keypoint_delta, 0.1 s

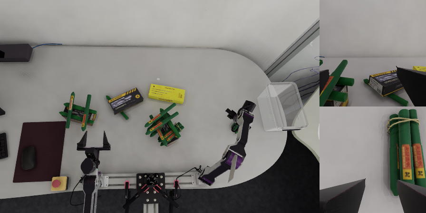R 520 1215 355, 19 95 24, 74 2 -67, 42. L -281 1106 240, -1 3 100, 100 -1 1, 88. Camera 1301, 5 94 33, 100 -5 0

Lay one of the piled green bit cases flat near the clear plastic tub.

R461486490502500498494501504
